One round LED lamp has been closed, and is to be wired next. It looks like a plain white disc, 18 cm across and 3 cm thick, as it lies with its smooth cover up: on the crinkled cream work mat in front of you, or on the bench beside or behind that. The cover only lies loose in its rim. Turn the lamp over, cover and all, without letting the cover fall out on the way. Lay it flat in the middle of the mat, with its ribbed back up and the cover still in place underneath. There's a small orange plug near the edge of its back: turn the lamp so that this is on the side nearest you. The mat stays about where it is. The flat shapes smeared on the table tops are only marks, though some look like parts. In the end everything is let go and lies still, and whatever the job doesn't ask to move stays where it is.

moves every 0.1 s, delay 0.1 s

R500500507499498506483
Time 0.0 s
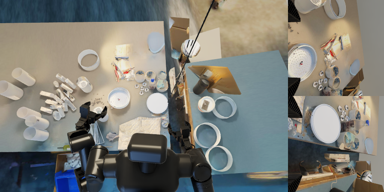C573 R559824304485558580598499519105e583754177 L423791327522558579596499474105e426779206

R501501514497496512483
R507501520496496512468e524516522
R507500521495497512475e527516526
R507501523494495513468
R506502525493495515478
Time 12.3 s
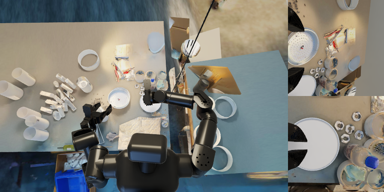C573 R513826344508595531598487515019e583736303 L437794326529559575595474484067e436784213

R508502486508490497508e513493498 L527506500495497489486e500499498
R507502486507491497512e510493498 L525512498491495488484e485498500
R510498491514486496510 L533518496487492483488e494500503
R514502481515483495516 L551524494484490476491
R513504480515484495512 L561529493482489472500
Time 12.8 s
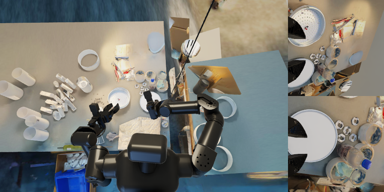C573 R518826339503584555591475534037e593735300 L452801327536559572589454493043e441784214

R511504480514484495517 L565537492481489472500
R511505480514484495512 L564545489481490474500e506494477
R511506480515485495510 L553545490484494481500e503495482
R511507479515485494505 L544542492487495485500
R510508479514484494500 L539545495487495486500
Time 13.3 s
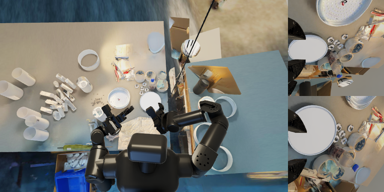C573 R523827332490563577576455547055e600739294 L479819325548560563563426522042e445783209

R511508480514484494500 L535548496487495487500e501501502
R511509481514485494500e514514482 L525550500489495489500e496503509
R510510481515485494500e514516480 L519550502490496491500
R511512481515485495500 L510545505492497493500
R510512481515485494500 L506538508494498495500e488504519
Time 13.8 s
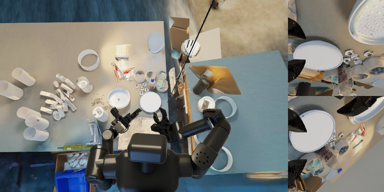C573 R526829323469540586556434550056e605744287 L491843326555561556546421541042e446784212

R508509489508492496500 L502522505497499498500e487502511
R503505496e504504494 L502507500
Re504502495 L502500500
hold
hold
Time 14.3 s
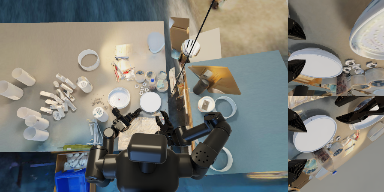C573 R528831320464535587550429549056e607746285 L491849327556562555544421544042e444785216

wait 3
L506505506
L511509512
L514508515
L514506514e490502516
L511504511e484501513
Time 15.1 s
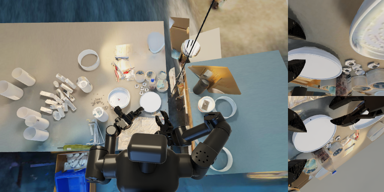C573 R528831320464535587550429549056e607746285 L496852333556561556543421544042e444786221

L509504507
L509502506
L507501507
L506501505e486499509
L503501503e480498508
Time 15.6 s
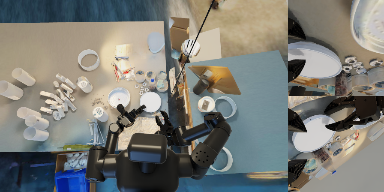C573 R528831320464535587550429549056e607746285 L499853336556561556543421544042e441787226

L503502501
L506501503
L506500505
L505500504e488498509
L503499503e486498507
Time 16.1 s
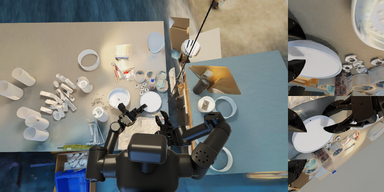C573 R528831320464535587550429549056e607746285 L501853338556561556543421544042e437786228

hold
hold
hold
hold
L500500500500500500460
